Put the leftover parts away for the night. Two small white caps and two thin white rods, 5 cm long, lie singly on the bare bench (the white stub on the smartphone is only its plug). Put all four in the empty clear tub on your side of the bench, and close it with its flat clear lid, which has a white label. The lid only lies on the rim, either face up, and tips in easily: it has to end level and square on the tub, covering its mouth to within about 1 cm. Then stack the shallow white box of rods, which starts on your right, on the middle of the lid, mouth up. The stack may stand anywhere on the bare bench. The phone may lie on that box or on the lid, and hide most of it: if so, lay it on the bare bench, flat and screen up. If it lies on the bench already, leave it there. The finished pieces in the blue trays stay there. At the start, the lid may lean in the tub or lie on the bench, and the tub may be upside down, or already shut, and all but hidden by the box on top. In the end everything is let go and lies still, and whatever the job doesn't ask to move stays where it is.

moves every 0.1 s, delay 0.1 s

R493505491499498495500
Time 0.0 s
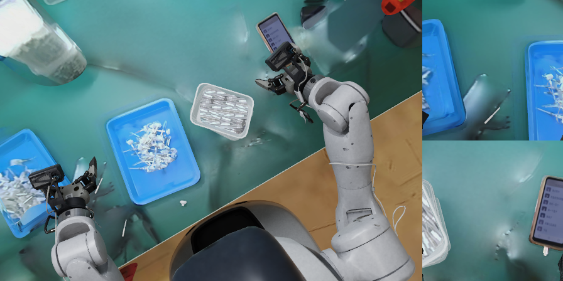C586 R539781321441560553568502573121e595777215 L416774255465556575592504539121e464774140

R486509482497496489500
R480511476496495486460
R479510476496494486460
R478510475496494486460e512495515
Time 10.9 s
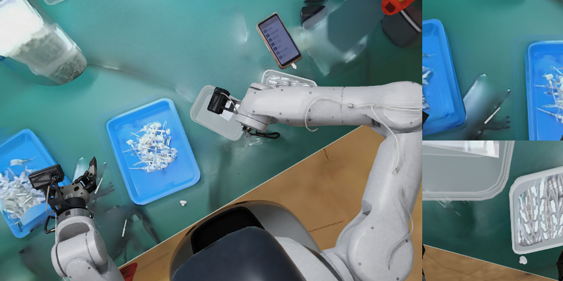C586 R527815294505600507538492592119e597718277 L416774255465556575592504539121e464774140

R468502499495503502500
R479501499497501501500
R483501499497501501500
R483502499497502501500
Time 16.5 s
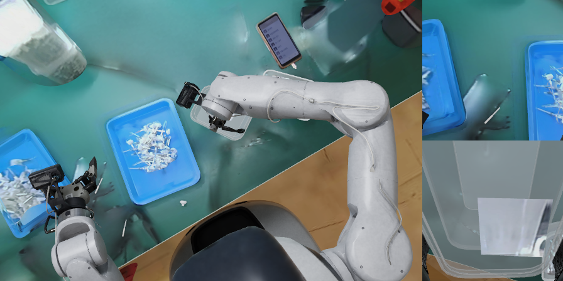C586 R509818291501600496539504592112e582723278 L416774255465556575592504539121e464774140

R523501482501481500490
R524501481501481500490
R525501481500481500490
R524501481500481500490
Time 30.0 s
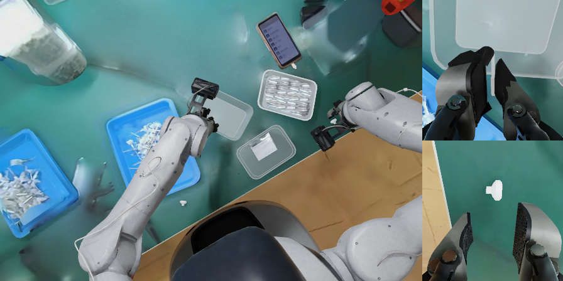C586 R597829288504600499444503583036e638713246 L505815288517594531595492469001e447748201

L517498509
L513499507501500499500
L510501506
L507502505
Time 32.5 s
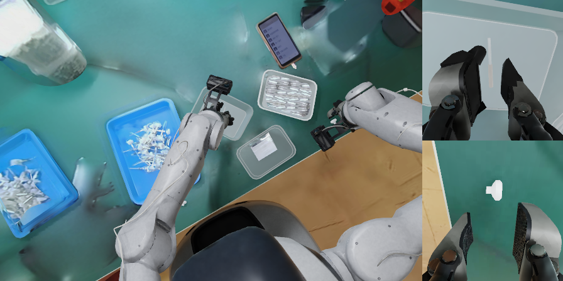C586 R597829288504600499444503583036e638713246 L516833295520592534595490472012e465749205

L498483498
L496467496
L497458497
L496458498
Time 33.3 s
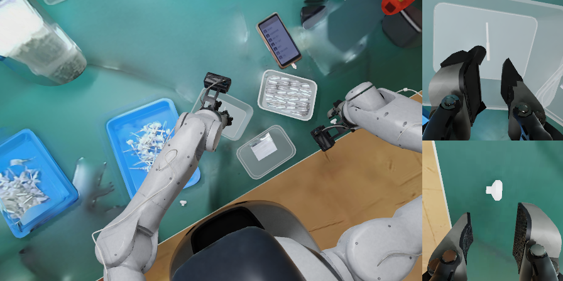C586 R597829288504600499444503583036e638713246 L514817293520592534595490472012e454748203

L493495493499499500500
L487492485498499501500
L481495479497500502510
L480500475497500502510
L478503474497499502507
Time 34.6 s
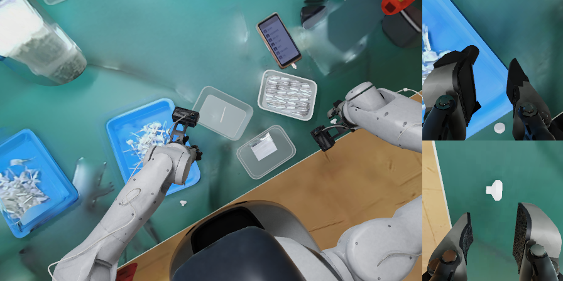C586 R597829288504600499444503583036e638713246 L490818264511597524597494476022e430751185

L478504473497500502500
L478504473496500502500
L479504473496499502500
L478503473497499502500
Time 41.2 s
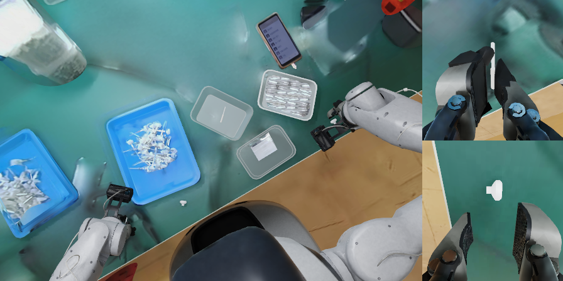C586 R597829288504600499444503583036e638713246 L445829211497600501598503482001e406734146

L521482527504500498500
L522487527504500498500
L523490527503500498500
L523493527503500498500
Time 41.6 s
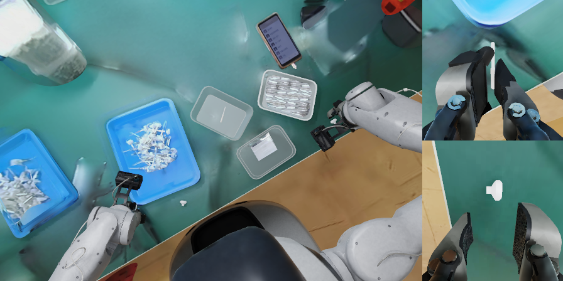C586 R597829288504600499444503583036e638713246 L454823221500600505598501482001e407736153

L522495528503500498500
L522496528503500498500
L522496529503499498500
L522496528503499498500
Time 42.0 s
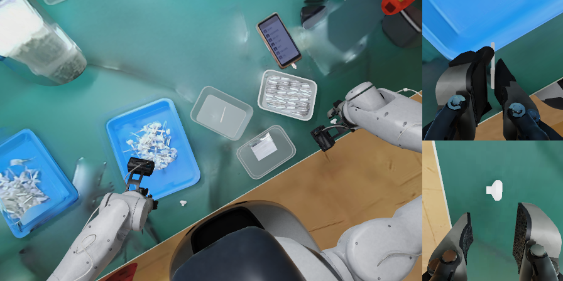C586 R597829288504600499444503583036e638713246 L463822232503600509599499483001e411741162

L522496528503500498500
L522496528503500498500
L522496528503500498500e510502526
L522496528503499498500e511501526
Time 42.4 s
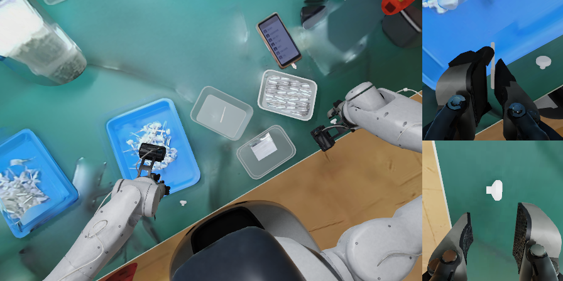C586 R597829288504600499444503583036e638713246 L470820241505599512599497483001e415743170

L522497528503500499500
L523497527503500498500
L523497527503500498500
L522496527503499498500
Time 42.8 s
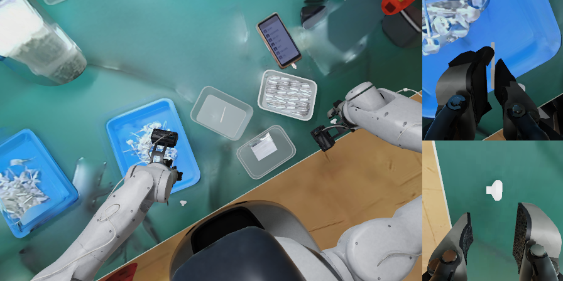C586 R597829288504600499444503583036e638713246 L480819253508598516599495484001e421745180

L522495528503499498500
L522496528503499498500
L523496528503499498500
L523496527503500498500
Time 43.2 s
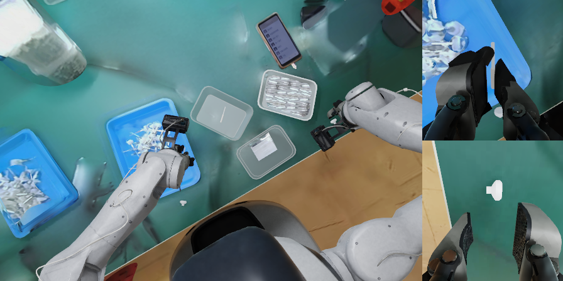C586 R597829288504600499444503583036e638713246 L489818264510597520599493485001e428746188

L522495528503500498500
L522496528502499498500
L523496527502499498500
L523495527503500498500
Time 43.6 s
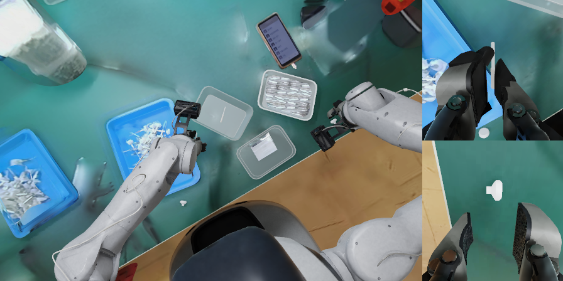C586 R597829288504600499444503583036e638713246 L498817274513597523598491485001e436747195

L523495527503500498500
L523496527503499498500
L522497526503499498500
L514498516
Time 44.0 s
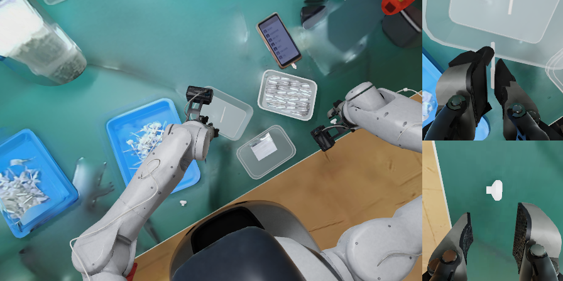C586 R597829288504600499444503583036e638713246 L506815285515595527598489485001e445746202

L512498514
L512498515501500499500
L514497515502500498500
L509498512
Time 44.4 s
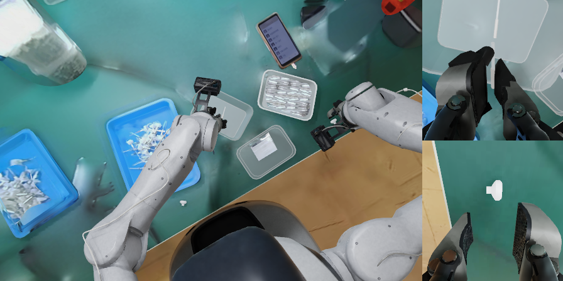C586 R597829288504600499444503583036e638713246 L511815290516594529598488485001e451745205

L507500509
L507501508501499499500
L506502507
L506502505
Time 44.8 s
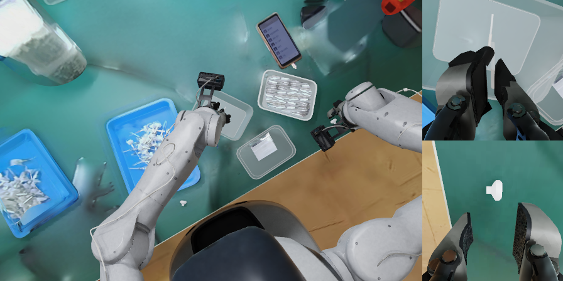C586 R597829288504600499444503583036e638713246 L513815293517594530598487486001e455744207

L506502505
L506502505501500499500
L505501505
L503501503
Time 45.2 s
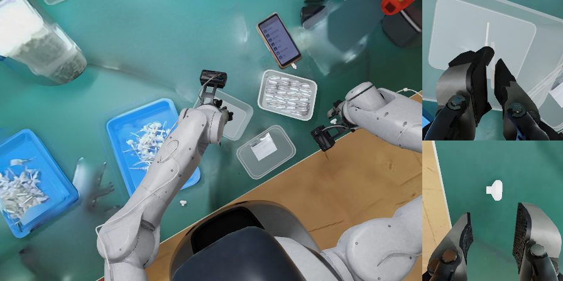C586 R597829288504600499444503583036e638713246 L515816295517594531598487485001e457744208

L502500501
hold
hold
L502511502500499499500
L504524504499497498500
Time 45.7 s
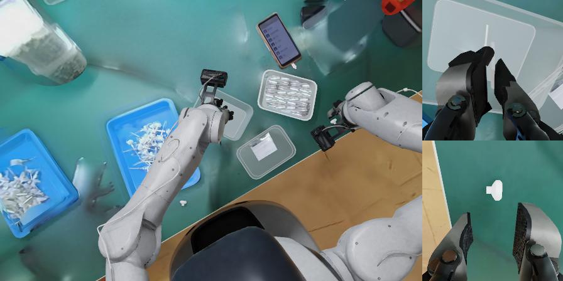C586 R597829288504600499444503583036e638713246 L515818296518593531598486486001e460744208

L504533502498497499500
L504534502
L503527501
L502520500
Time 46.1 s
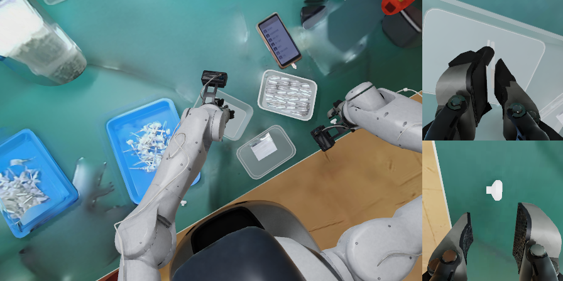C586 R597829288504600499444503583036e638713246 L516830297518594530598485488001e468745209

L501510500500500500514
L501504499500500500512
L500501499500500500509
hold
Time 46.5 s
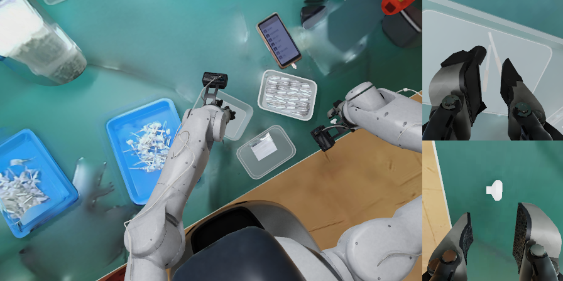C586 R597829288504600499444503583036e638713246 L517832298518594530598485488012e471744209

hold
hold
L498485497
L497468496
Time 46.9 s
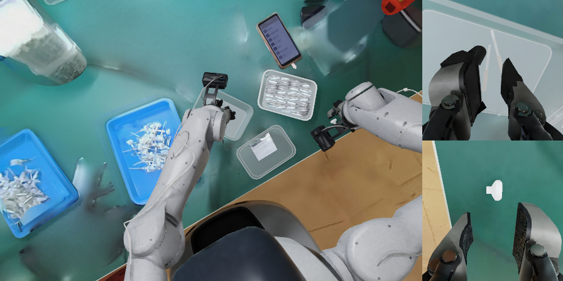C586 R597829288504600499444503583036e638713246 L516830297517594530598485489012e468745209

L497459497
L498458498
L499475500
L500490502
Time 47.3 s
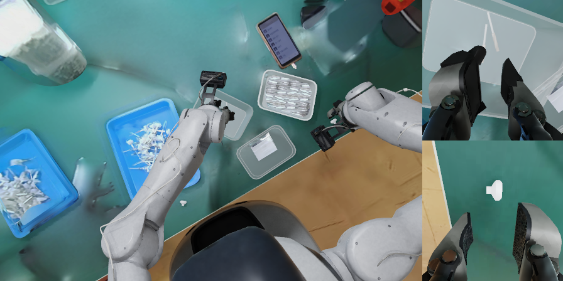C586 R597829288504600499444503583036e638713246 L515817295518594530598485488012e459745208

hold
hold
L498494497501504501500
L497490494501508502500
L495493490502514503524
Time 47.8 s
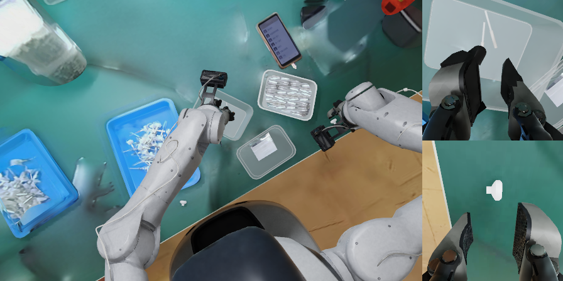C586 R597829288504600499444503583036e638713246 L515815293519594530598486483012e455744207

L493497487503519503524
L491501485502520504516
L491501485502519504500
L492500486503519503500
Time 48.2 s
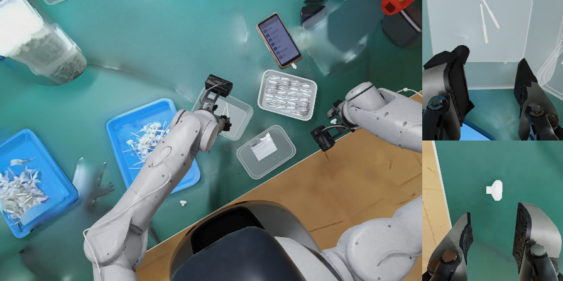C586 R597829288504600499444503583036e638713246 L513815286523594527589491456036e448743206

L491501485503519503500
L491501485503519504500
L492501485502519504500
L492501486502519504500
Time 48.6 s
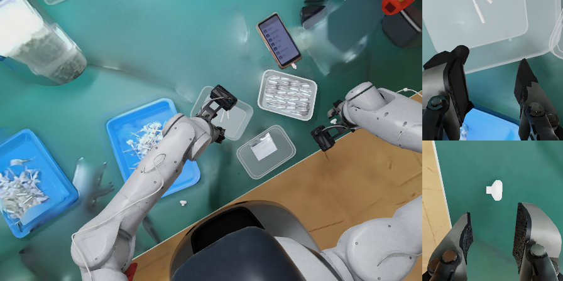C586 R597829288504600499444503583036e638713246 L510815279525594523576496435036e443742204

L491501486503519504500
L492501485503519503500e489500494
L492502485502520503500e491501494
L493502485502519503500
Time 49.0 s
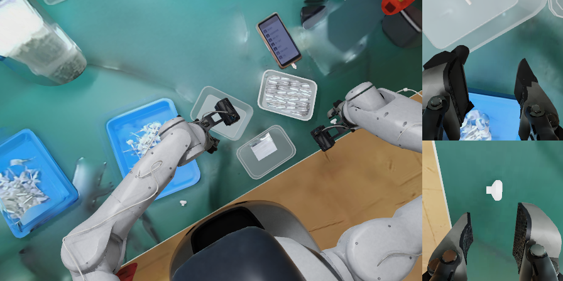C586 R597829288504600499444503583036e638713246 L506816270527594518551502414036e438740202

L493502485503519503500
L492502485503519503500
L492502485502519504500
L492502485502519504500
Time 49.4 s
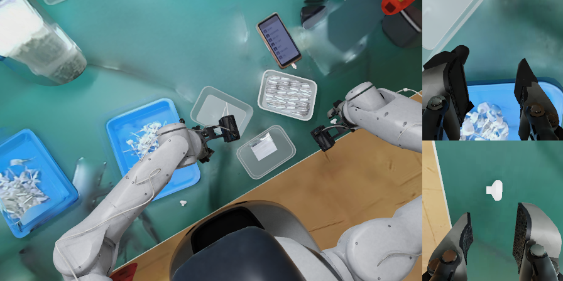C586 R597829288504600499444503583036e638713246 L502818263527595514525507403036e434739201

L493502485503519503500
L492503485502519503500
L492502485502520504500
L492502486503520504500
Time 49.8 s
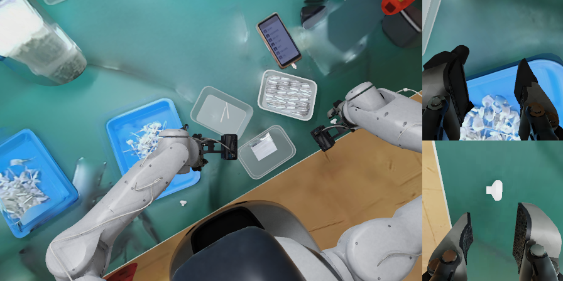C586 R597829288504600499444503583036e638713246 L498819256526596509496510401036e431736200

L492502485502519503500e491482503
L492502484502519503500e491479505
L489502485503520505500
L491502484502520504500
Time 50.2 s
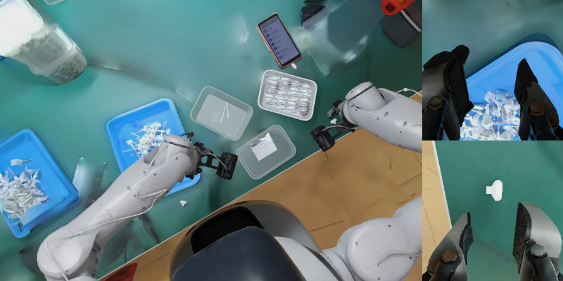C586 R597829288504600499444503583036e638713246 L494820249524597505467513406036e428730201

L493502484502520503500
L492502485502519503500e496476507
L490502485502519504500
L489502485503520505500
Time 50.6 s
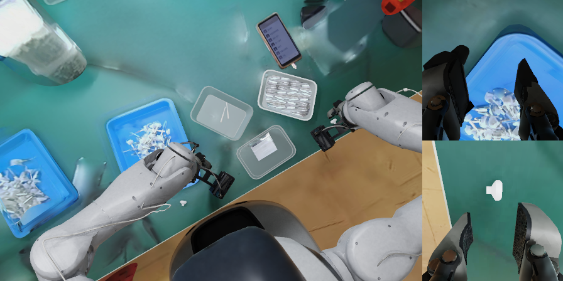C586 R597829288504600499444503583036e638713246 L489821243521598502442514420036e426724202

L492502484503520504500
L492502483502520504500e503469512
L491502484502520504500e507464515
L488501485502521505500
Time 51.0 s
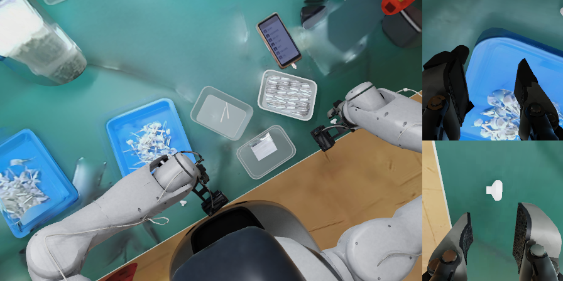C586 R597829288504600499444503583036e638713246 L486822237517599500421514440036e426716205

L490502485502520504500
L492502484502520504500
L492502483502520504500e515472512
L492503484502520504500e518472513
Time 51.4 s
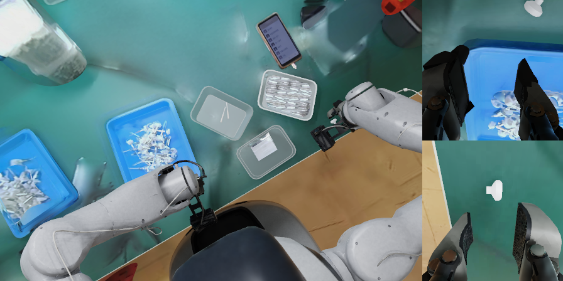C586 R597829288504600499444503583036e638713246 L482823232513599499407512465036e429707208

L489504485502521505500
L491506485502519504500
L493506486502516503500
L495505489501512503500
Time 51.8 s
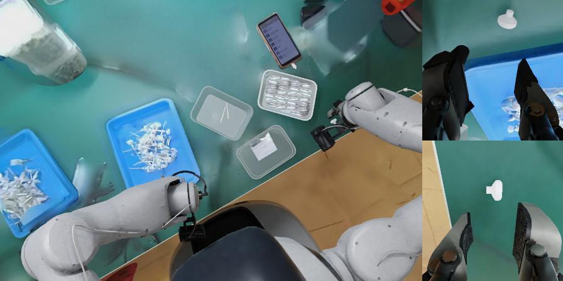C586 R597829288504600499444503583036e638713246 L478825227507600500401507491036e434700212

L496505492501509502500e511495506
L498506495501507501500e510497505
L496506496500505502500
L498506497500505501500
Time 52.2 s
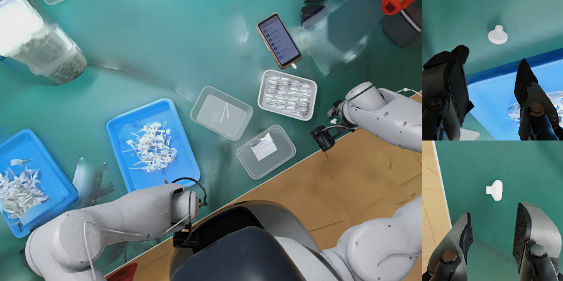C586 R597829288504600499444503583036e638713246 L477827225505600500400505501036e437699213

L498506497500505501500
L498506496500504501500
L499505497501503501500
L500503499
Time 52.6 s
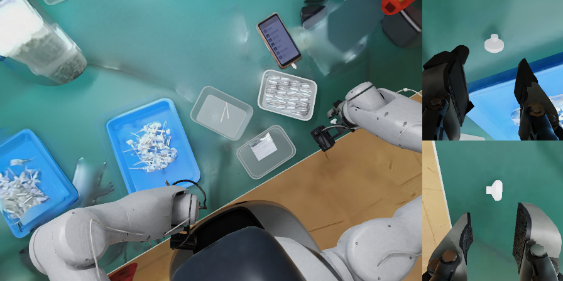C586 R597829288504600499444503583035e638713246 L476829225504600501400504507036e438700214

hold
hold
hold
L500506499499505500500
L499512498499510500500
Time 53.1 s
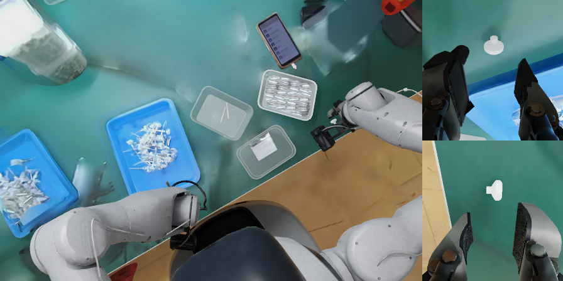C586 R597829288504600499444503583035e638713246 L476830224505600500401504510036e439701215

L498518499500508500500
L498522499500504500500
L499518499
L500511499
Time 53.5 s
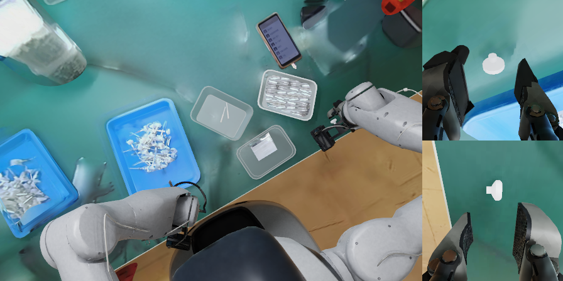C586 R597829288504600499444503583035e638713246 L476837224504600500402504518036e442704216

L500505500500500500464
L500502501500500500464
L500500501500500500477
L500500501500500500484
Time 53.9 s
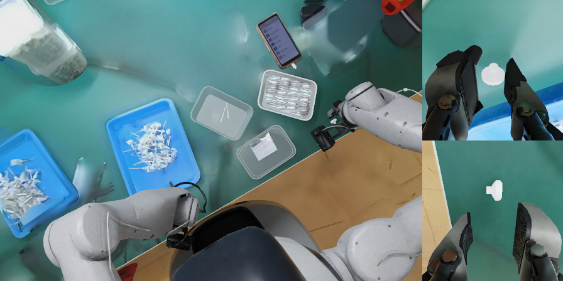C586 R597829288504600499444503583035e638713246 L476839224504600500402504518017e442705216

L500500501500500500484
L500500501500500500484
L501483503
L501466505
L505460519503496498490
L508463529504492497490
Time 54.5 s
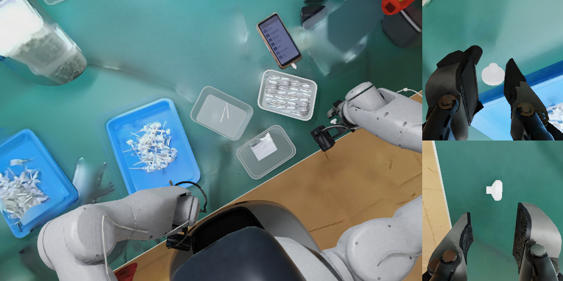C586 R597829288504600499444503583035e638713246 L477829226505600500401505516017e441699215

L510476534503491496490
L511487534503491495490
L510493535504491496490
L511495533503491496490
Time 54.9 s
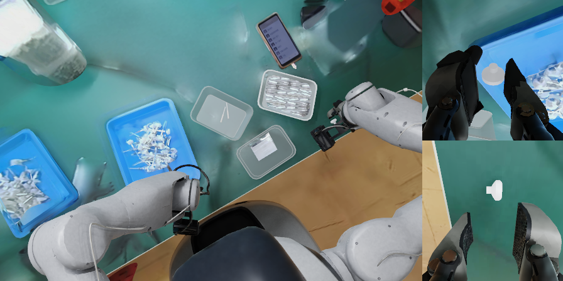C586 R597829288504600499444503583035e638713246 L481822239511599506401510504017e439696214

L511496533503491496490
L512496533503491495490
L512496533503491495490
L512496533503491496490
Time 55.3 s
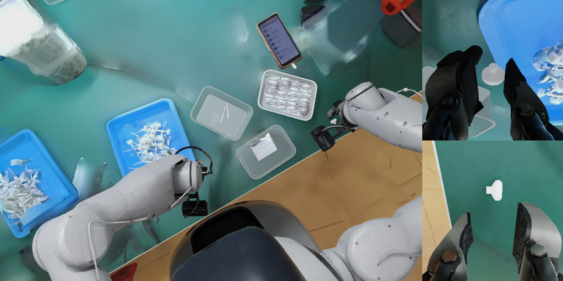C586 R597829288504600499444503583035e638713246 L485821252515598512402516492017e440699215

L512496533503491496490
L512496533503491495490e503514502
L511496533503491495490
L512496532503491495490
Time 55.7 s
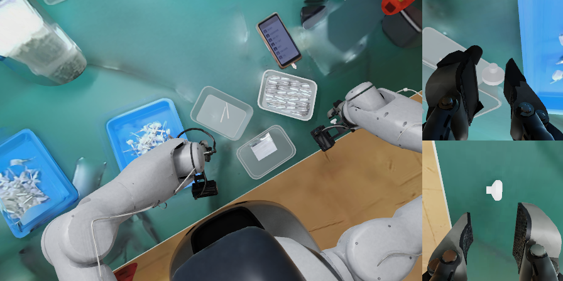C586 R597829288504600499444503583035e638713246 L490820265519596518405523480017e442703216

L512496532503491496490
L512496533503491496490
L512496533503491495490
L511496531503491496490
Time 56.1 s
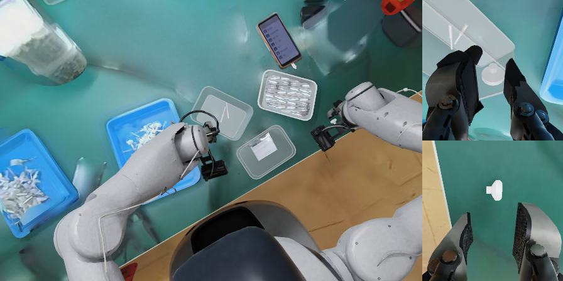C586 R597829288504600499444503583035e638713246 L494819276522595524409529471017e445707217

L507498519501494497490
L507498516501495497490
L506499518501495498490
L507498518502495498490
